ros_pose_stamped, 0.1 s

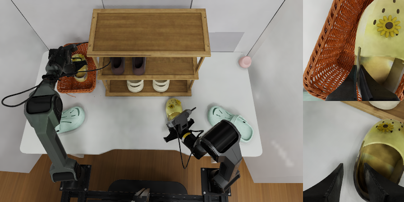R 246 -109 39, 58 46 -68, 60 -80 -3, 31. L 468 386 118, 17 13 -98, 50 -87 -3, 5. Camera -25 -31 1021, 37 2 -93, 4 -100 -1
right_pose: {position: {x: 0.2464, y: -0.1091, z: 0.0395}, orientation: {x: -0.870, y: -0.286, z: -0.377, w: 0.140}}
right_gripper: {position: 0.0312}
left_pose: {position: {x: 0.4677, y: 0.3860, z: 0.1183}, orientation: {x: -0.961, y: -0.253, z: -0.099, w: 0.041}}
left_gripper: {position: 0.0045}

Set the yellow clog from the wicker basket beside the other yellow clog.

right_pose: {position: {x: 0.2462, y: -0.1073, z: 0.0354}, orientation: {x: -0.871, y: -0.288, z: -0.372, w: 0.143}}
right_gripper: {position: 0.0324}
left_pose: {position: {x: 0.4750, y: 0.3814, z: 0.1391}, orientation: {x: -0.959, y: -0.255, z: -0.123, w: 0.032}}
left_gripper: {position: 0.0000}
